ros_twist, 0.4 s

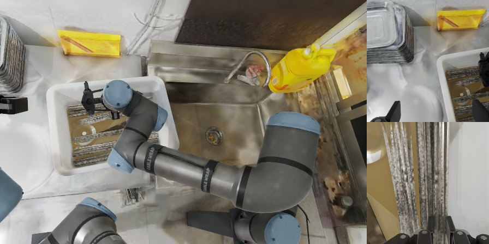R 523 186 61, 31 4 -95, 94 14 31, 19. L 375 424 416, 47 0 -88, -1 -100 -1, 88. Camera 146 196 955, 30 -30 -91, -10 -95 28

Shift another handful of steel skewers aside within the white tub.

right_twist: {linear: {x: 0.000, y: 0.000, z: -0.005}, angular: {x: 0.00, y: 0.00, z: 0.00}}
right_gripper: {position: 0.000}
left_twist: {linear: {x: 0.000, y: 0.000, z: 0.000}, angular: {x: 0.00, y: 0.00, z: 0.00}}
left_gripper: {position: 0.088}
